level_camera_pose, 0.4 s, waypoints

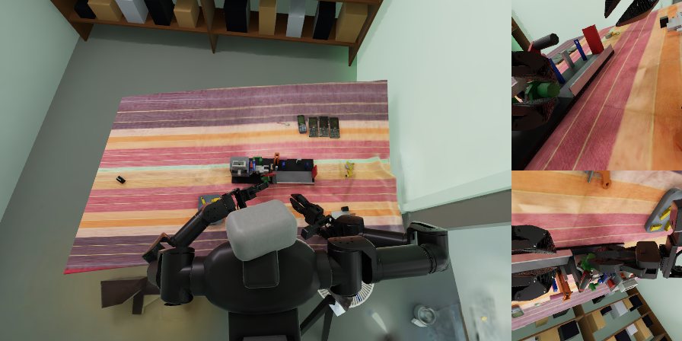R 158 1170 226, -61 44 66, 14 -76 64, 20. L 31 1220 305, 66 57 48, -66 75 2, 22. Camera 1286, -1 96 30, 100 2 0
R539793306439544566514424564020 L508805326566557548434575502022

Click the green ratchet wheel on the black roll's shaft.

L508805327566557548434575502037
